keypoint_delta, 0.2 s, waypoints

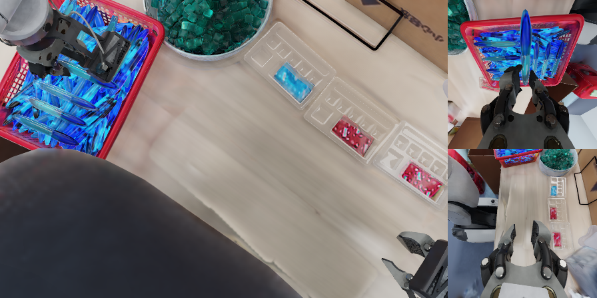R 236 740 -13, -66 57 48, 59 0 81, 33. L -250 803 279, 8 100 -5, -43 -1 -90, 13. Camera 972, 0 98 17, 100 0 0

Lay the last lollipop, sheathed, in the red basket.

R501499500499499497504499504 L473544504488501521476501497
